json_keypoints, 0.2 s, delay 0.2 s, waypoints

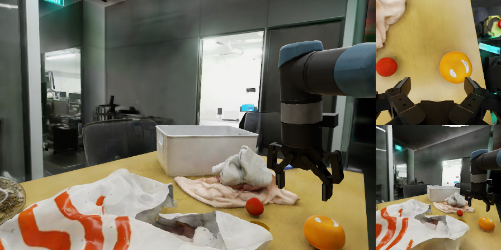R 266 -39 110, -5 -17 -98, -100 6 4, 85. Camera 107 493 301, 68 -72 -12, -72 -69 4
{"arm": {"points": [272.6, -18.2, 227.7, 318.7, -42.0, 107.5, 214.3, -35.7, 111.8]}}

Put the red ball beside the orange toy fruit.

{"arm": {"points": [338.7, -45.2, 214.4, 387.9, -44.9, 93.0, 284.4, -62.0, 96.4]}}
